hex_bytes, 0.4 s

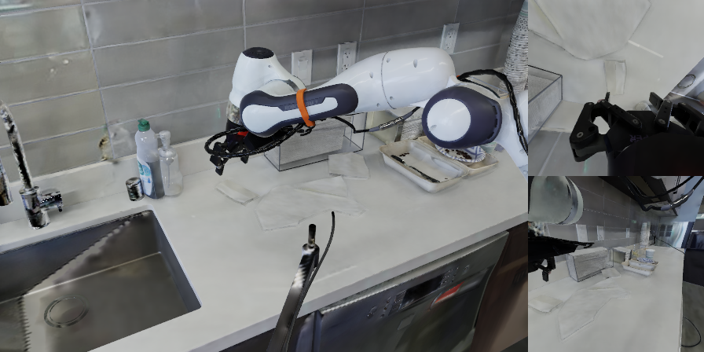R -87 675 1067, -22 97 14, -68 -5 -73, 88. Camera 777, 0 55 84, 100 0 0

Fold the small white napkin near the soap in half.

done
